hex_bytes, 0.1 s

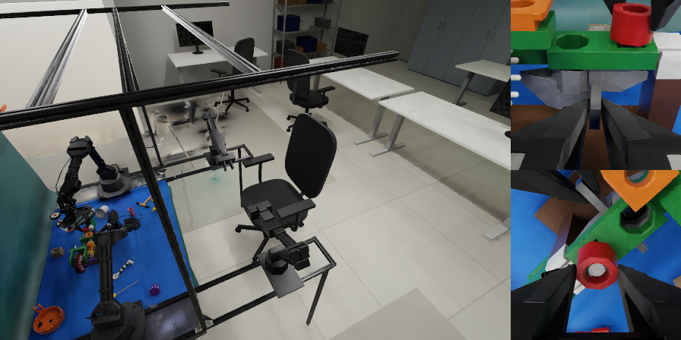R -882 1049 810, 2 100 -1, -45 0 -89, 28. L -835 1109 797, -94 14 -30, -30 1 95, 7. Camera 1182, 0 63 77, 100 0 0

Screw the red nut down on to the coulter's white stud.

8008008008007FDA7BFFF800800800800800800FFF
